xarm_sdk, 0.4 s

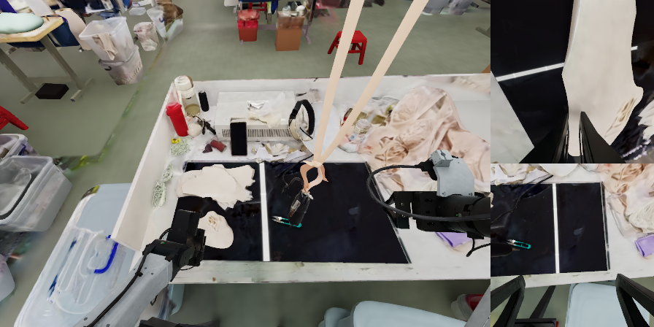R 278 -351 321, 50 -1 -87, 2 -100 2, 98. L 252 162 32, 36 -1 -93, 93 -6 36, 15. Camera 82 -24 716, 60 6 -80, 7 -100 -3
right.set_servo_cartesian([278.5, -351.4, 320.5, 178.4, -30.1, 1.9])
right.set_gripper_position(849)
left.set_servo_cartesian([252.4, 161.8, 32.2, 159.1, -0.4, 86.6])
left.set_gripper_position(128)

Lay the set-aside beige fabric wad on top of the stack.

right.set_servo_cartesian([278.4, -351.3, 320.6, 178.4, -30.1, 1.9])
right.set_gripper_position(850)
left.set_servo_cartesian([255.8, 160.7, 30.7, 158.8, 0.2, 86.1])
left.set_gripper_position(0)
